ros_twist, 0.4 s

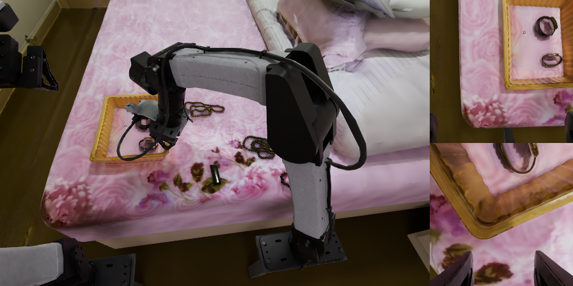R 299 54 101, 5 12 -99, 90 -43 -1, 48. L 273 288 313, 46 -2 -89, -2 -100 2, 98. Camera -68 14 569, 59 -14 -80, -14 -99 7

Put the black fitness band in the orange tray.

right_twist: {linear: {x: -0.055, y: -0.081, z: 0.005}, angular: {x: 0.00, y: 0.01, z: -0.71}}
right_gripper: {position: 0.049}
left_twist: {linear: {x: 0.000, y: 0.000, z: 0.000}, angular: {x: 0.00, y: 0.00, z: 0.00}}
left_gripper: {position: 0.098}
